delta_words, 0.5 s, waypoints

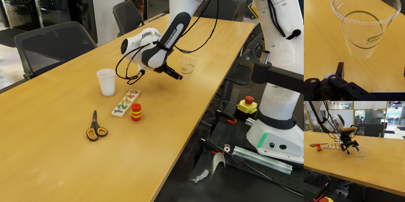R 131 539 1084, 72 57 39, 46 2 -89, 88. Camera 587, 0 54 84, 100 0 0

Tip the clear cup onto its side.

R left 3 down 8 away 10 tipnear 1 ccw 1 open 1
